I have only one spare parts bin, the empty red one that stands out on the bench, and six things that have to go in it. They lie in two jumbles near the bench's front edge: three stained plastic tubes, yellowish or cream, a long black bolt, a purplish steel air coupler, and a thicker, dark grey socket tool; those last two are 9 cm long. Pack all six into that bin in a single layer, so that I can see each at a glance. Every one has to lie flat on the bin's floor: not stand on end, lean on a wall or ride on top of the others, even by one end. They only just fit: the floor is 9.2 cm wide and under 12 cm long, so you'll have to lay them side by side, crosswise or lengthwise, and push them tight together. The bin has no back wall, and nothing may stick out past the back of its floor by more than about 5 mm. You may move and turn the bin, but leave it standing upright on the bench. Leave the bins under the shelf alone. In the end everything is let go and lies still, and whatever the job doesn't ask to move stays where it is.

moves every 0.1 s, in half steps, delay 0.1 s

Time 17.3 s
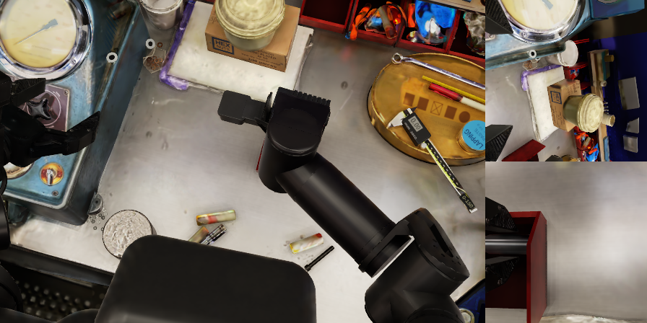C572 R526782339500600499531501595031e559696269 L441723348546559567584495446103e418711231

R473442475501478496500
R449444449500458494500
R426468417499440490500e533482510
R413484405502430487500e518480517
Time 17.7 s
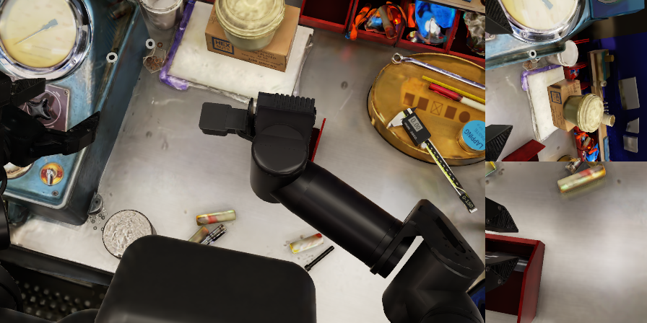C572 R516772329504600499507501600031e563695269 L441723348546559567584495446103e418711231

R409500398504424486500
R408512396502424487500
R414516400503430489500
R419514409505436490500
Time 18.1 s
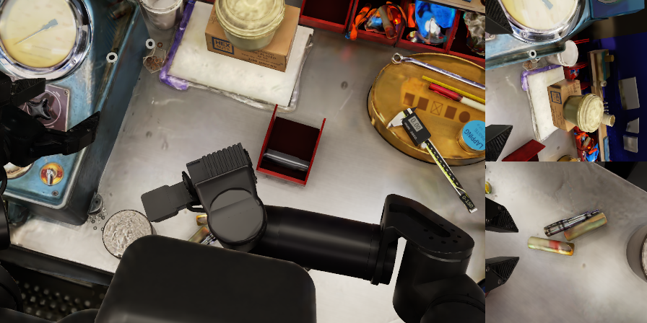C572 R498773310511599506456500590031e562693272 L441723348546559567584495446103e418711231

R444510434504454492500e470494516
R461506454503470495500e475492515
R485500486503486497500
R494500496
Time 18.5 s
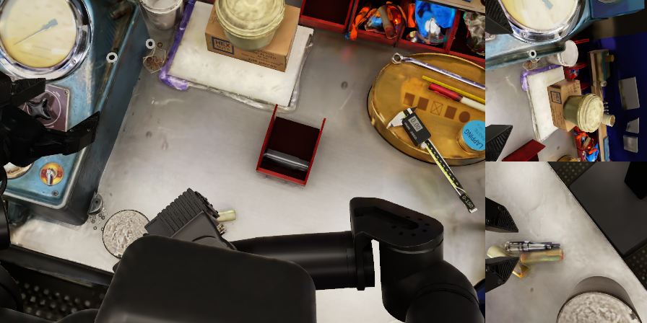C572 R489774300513599511437500577031e558692273 L441723348546559567584495446103e418711231

hold
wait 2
R508516506498498501490
R515532512498496501490
R519540513498500501493
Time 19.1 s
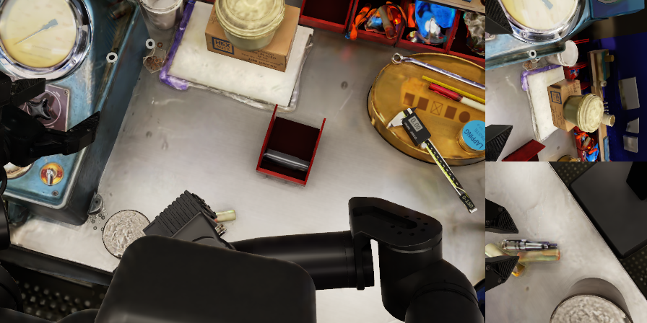C572 R490777301512599511435500576024e558693273 L441723348546559567584495446103e418711231

R513540506
R509532501
R506524498
R504520499
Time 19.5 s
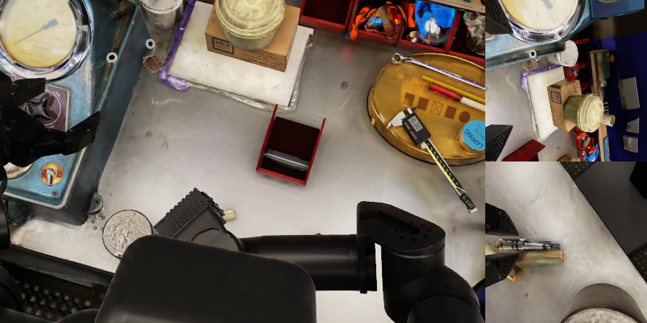C572 R492783303512599511435500576022e559694271 L441723348546559567584495446103e418711231

R504520499e500516481
R501520497e499518479
R504522494
R503512497
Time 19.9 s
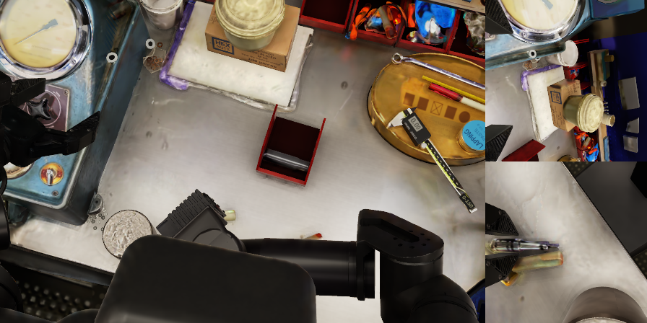C572 R492787303512599511435500576022e558696269 L441723348546559567584495446103e418711231

R501504497
hold
hold
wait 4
R503502501500500500488
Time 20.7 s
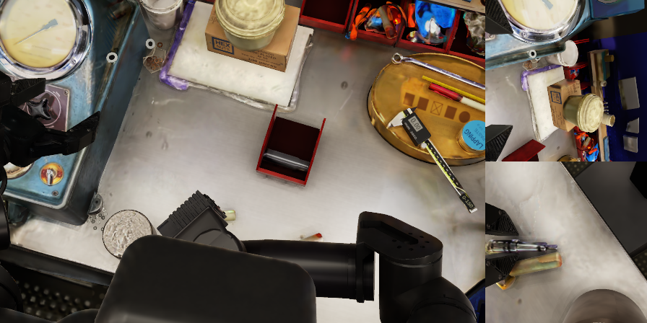C572 R492787302512599510435500576022e558697268 L441723348546559567584495446103e418711231

R503502501500500500488
R500500500500500500491
R499500498498500501493
R500500500498500501493
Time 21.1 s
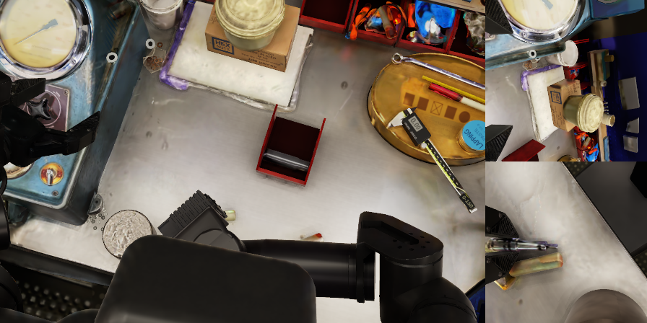C572 R492787302512599510435500576017e559697268 L441723348546559567584495446103e418711231

R500500500500498500493
R500480500
R497460499
R510450524503494503490
